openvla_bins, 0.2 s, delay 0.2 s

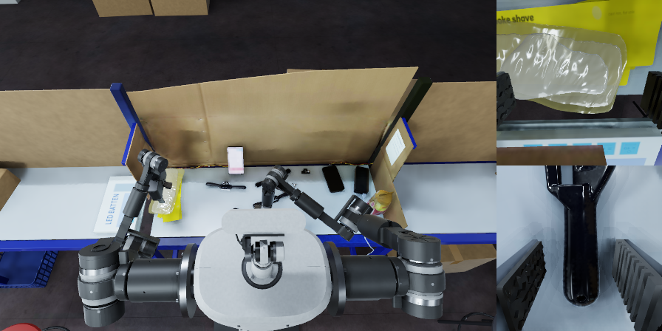R 85 239 1356, 2 57 82, 24 -80 54, 42. L -394 127 1330, 1 57 82, 0 82 -57, 80. Camera 1281, -2 -56 -83

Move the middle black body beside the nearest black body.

128 124 122 128 128 128 133 128 128 128 128 128 128 255
